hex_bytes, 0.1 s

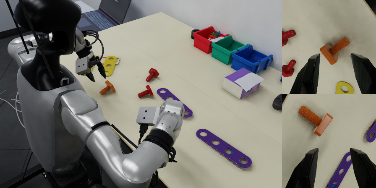R 82 608 575, 3 90 44, 26 -44 86, 43. L -162 622 871, 41 91 -11, -90 42 8, 43. Camera 708, 0 63 78, 100 0 0

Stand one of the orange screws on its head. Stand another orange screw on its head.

82F7F18168447BF7307E680B80880D7D17B48DA7E4
